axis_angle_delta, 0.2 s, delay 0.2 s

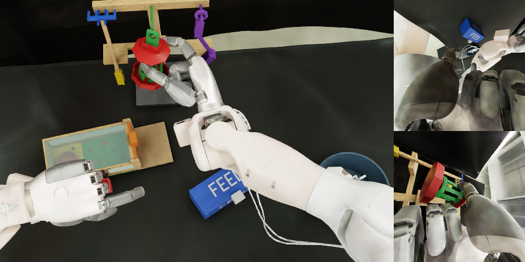R 603 47 241, 48 88 8, -86 45 24, 42, tips -49 -72 201, -47 -125 200, -22 -78 97, -3 -80 91, 16 -86 80. L 334 120 258, 17 -51 -84, 29 -79 54, 49, tips -50 68 198, -47 128 198, -25 79 98, -3 80 94, 15 86 83. Camera 169 10 1055, 32 -4 -95, -12 -99 0

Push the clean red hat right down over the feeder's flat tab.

right position: 1.1 0.0 -1.0; rotation: 0.77 0.26 -0.59 0.1; gripper: 2.3; thumb: 0.0 0.0 0.0; index: 0.0 0.0 0.0; little: 0.0 0.0 0.0
left position: 0.0 0.0 0.0; rotation: 0.79 -0.20 -0.58 0.1; gripper: 5.2; thumb: 0.0 0.1 0.0
